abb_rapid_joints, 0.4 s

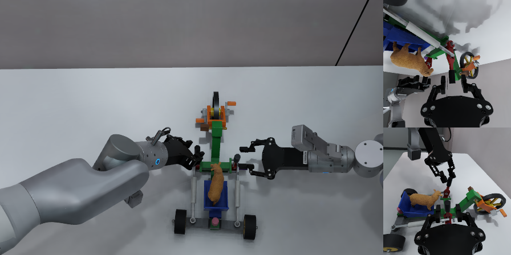R joints 82 39 -122 -68 81 -31 45, 489 -39 126, 11 96 -25, 99 -9 10, 31. L joints -101 47 116 -99 80 -29 -2, 503 82 134, 40 -52 -76, 73 68 -9, 32. Camera 110 81 1052, 44 0 -90, 1 -100 0
T_ROB_R: MoveAbsJ [82.5,39.0,-121.6,-68.3,81.2,-31.5,45.3], vmax, fine, tool0;
T_ROB_R: g_MoveTo 31.3;
T_ROB_L: MoveAbsJ [-100.6,47.0,116.3,-98.6,79.5,-29.1,-1.7], vmax, fine, tool0;
T_ROB_L: g_MoveTo 31.8;

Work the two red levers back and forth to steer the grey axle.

T_ROB_R: MoveAbsJ [82.1,36.9,-121.5,-67.5,81.2,-31.3,44.5], vmax, fine, tool0;
T_ROB_R: g_MoveTo 27.0;
T_ROB_L: MoveAbsJ [-99.2,45.1,116.3,-97.0,79.6,-28.0,-2.0], vmax, fine, tool0;
T_ROB_L: g_MoveTo 26.6;
